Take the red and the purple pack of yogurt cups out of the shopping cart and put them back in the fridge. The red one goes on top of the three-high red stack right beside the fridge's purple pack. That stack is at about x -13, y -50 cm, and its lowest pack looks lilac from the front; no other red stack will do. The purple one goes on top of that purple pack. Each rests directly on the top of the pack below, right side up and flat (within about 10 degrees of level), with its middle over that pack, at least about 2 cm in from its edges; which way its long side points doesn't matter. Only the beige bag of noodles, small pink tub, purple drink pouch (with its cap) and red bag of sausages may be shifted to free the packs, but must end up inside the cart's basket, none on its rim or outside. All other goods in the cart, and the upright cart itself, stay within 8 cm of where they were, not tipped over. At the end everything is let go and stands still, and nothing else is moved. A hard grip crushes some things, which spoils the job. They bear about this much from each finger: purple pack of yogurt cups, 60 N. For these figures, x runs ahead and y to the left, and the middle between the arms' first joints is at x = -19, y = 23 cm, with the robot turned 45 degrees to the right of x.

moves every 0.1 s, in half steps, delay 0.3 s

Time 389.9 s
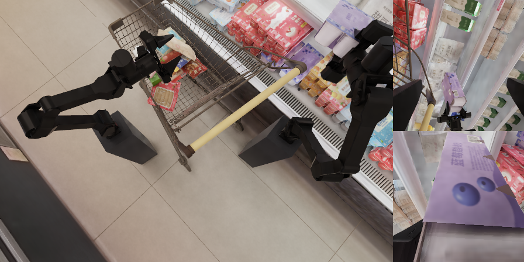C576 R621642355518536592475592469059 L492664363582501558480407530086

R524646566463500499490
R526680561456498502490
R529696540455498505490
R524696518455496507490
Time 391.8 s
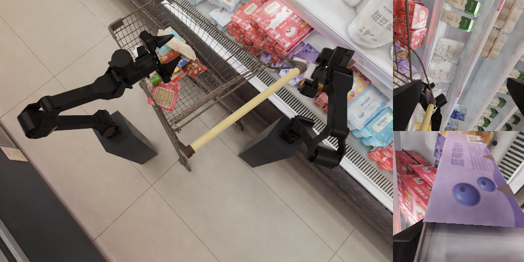C576 R630709366512579561470561427059 L492664363582501558480407530086

R523510547514506499490
R526514550519506499490
R527512552521508498490
R528514549521508498490
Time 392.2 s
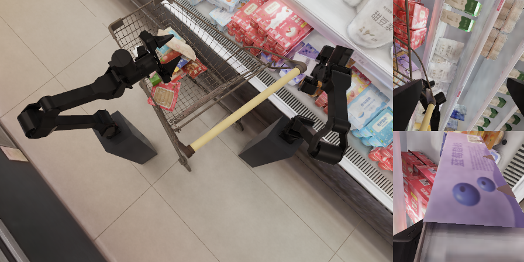C576 R632710372514575565469566431059 L492664363582501558480407530086

R527514547522508500490
R527512541521508498490
R524510534521506498490
R520508529519506499490
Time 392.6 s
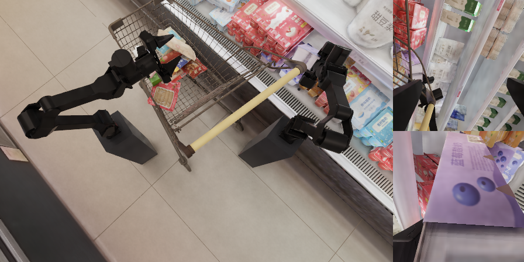C576 R637714382518565574466574442059 L492664363582501558480407530086

R519506522517506500490
R513504516514504499490
R511504511512502498490
R507500506508502499490
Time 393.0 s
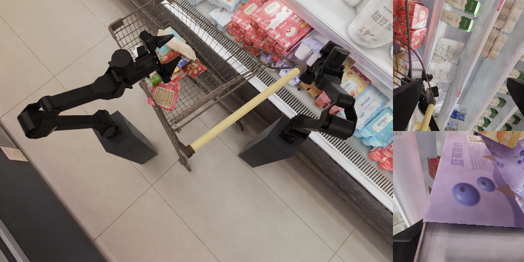C576 R642716388522555580464581454059 L492664363582501558480407530086

R503500503
hold
hold
hold
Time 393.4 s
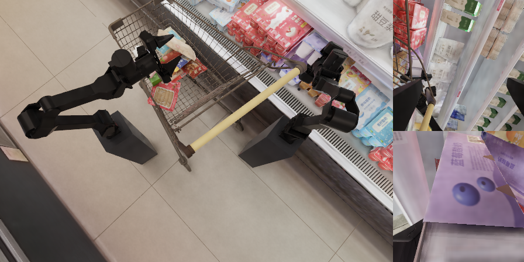C576 R644717390524549584464584460059 L492664363582501558480407530086

hold
R500508506
R501518513
R502522516501500497490
R504524516
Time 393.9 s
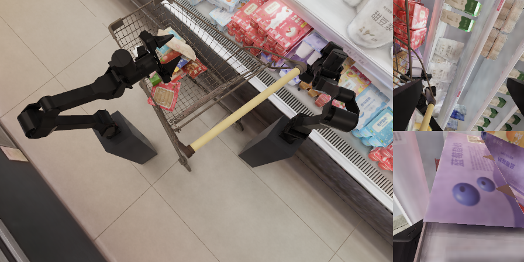C576 R644718390524549584464585460059 L492664363582501558480407530086

R504524516503500497490
R503522518
R503526514
R504526511
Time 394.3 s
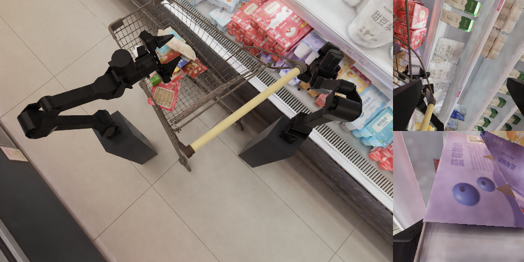C576 R644722393525549584465585461059 L492664363582501558480407530086

R504528511502500499490
R502526512
R502528512503500497490
R504524511
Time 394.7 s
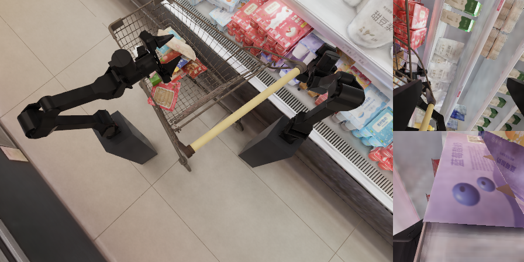C576 R645728396525548584465586462059 L492664363582501558480407530086

R503526507
R503528507
R505530507501500497490
R505528507
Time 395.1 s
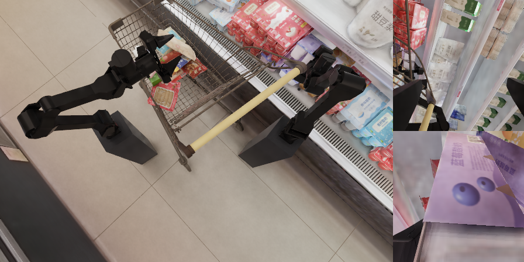C576 R645733398525546585467587463059 L492664363582501558480407530086

R504528505
R502526506502500499490
R501528504
R501528502503500497490
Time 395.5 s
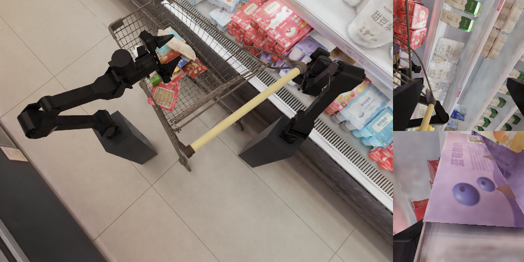C576 R646739399526545585468587463059 L492664363582501558480407530086

R500528500
R499518498
R500508500500500500528
R499504498498500501528
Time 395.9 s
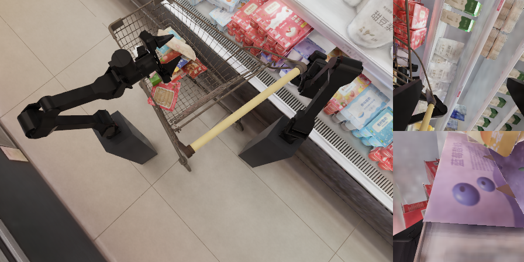C576 R646745400526544586469588465059 L492664363582501558480407530086

R499502498498500501520
R499506496
R499506496
R499506496
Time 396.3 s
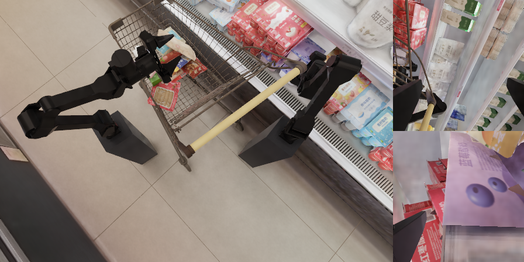C576 R646745400527542587470589466088 L492664363582501558480407530086

R499504498
hold
R497512497499500503500
R494524496497500503500
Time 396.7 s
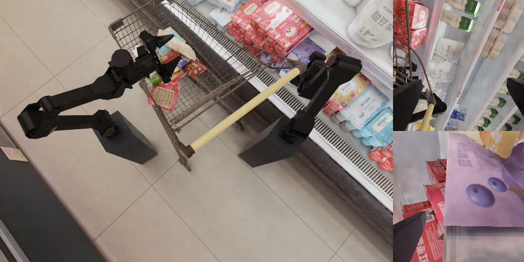C576 R646745400527543586469589466087 L492664363582501558480407530086

R493530494496500506500
R494530496494500507500
R494528496494500507500
R487522490
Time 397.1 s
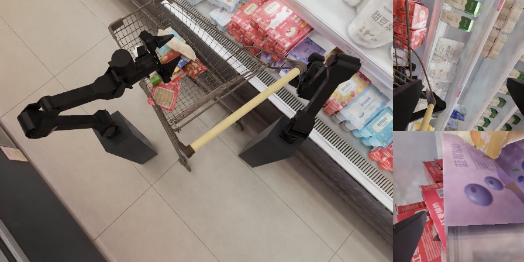C576 R646748399526544586468588464087 L492664363582501558480407530086

R482518486
R480516482
R480514482498500501500
R481514479
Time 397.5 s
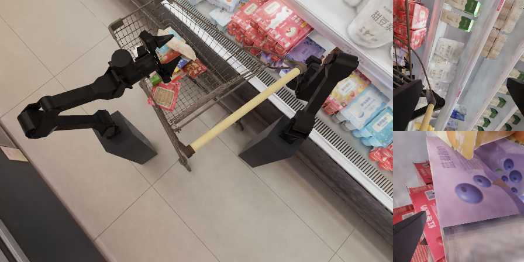C576 R644753397525547584465586462087 L492664363582501558480407530086

R485512484
R485514484496500506500
R483516485495500508500
R482520481493500509500
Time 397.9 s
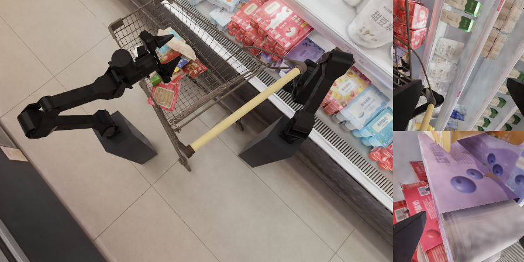C576 R640756394525548584465586461087 L492664363582501558480407530086

R481520484492500507500
R482512481492500507500
R482506477494500507500
R485502478495500504500
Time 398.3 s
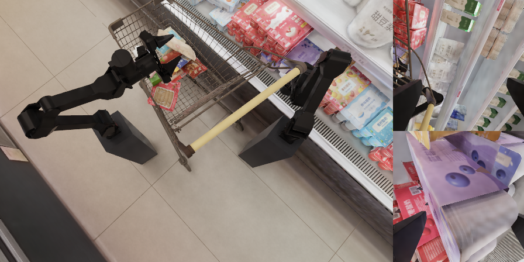C576 R637758391523552582461582459087 L492664363582501558480407530086

R485502482497498503500
R486504482495500504500
R493502488
R492494486
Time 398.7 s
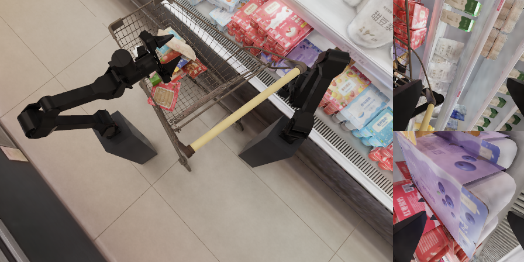C576 R633759387520555581459580456087 L492664363582501558480407530086

R493486481496500501500
R493482477
R493482477495500504500
R491482478
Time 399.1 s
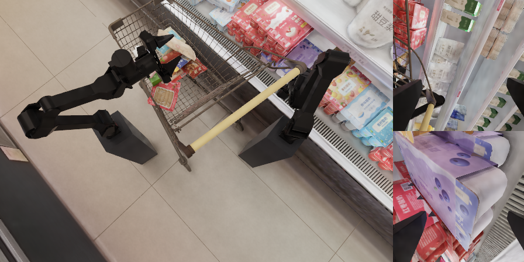C576 R632757385520556580457579456087 L492664363582501558480407530086

R493486481
R496492489
R499498496
hold
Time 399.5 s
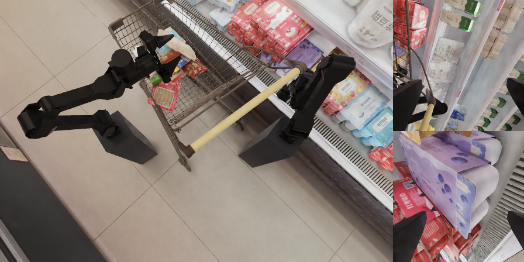C576 R630754381519558579456577454087 L492664363582501558480407530086

R499504498
hold
hold
hold
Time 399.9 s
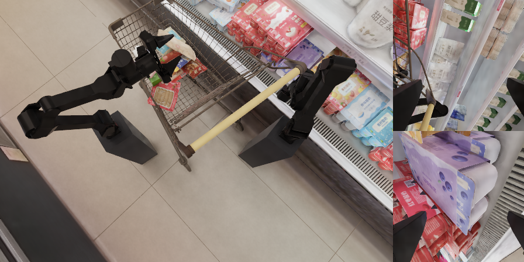C576 R630753380519558579456577454087 L492664363582501558480407530086

hold
R502498499
R500494500498500501500
R499488503
R500482504497500503500
R502474506
